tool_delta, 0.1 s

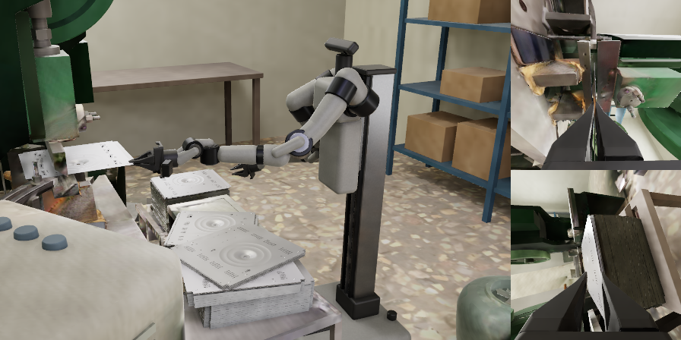R -106 861 2343, -93 31 19, 31 95 -6, 21. L -374 520 1495, -94 -2 -33, 2 -100 1, 2. Camera 695, 0 34 94, 100 0 0

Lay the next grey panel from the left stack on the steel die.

R500500500500500500502 L507506513499501498498
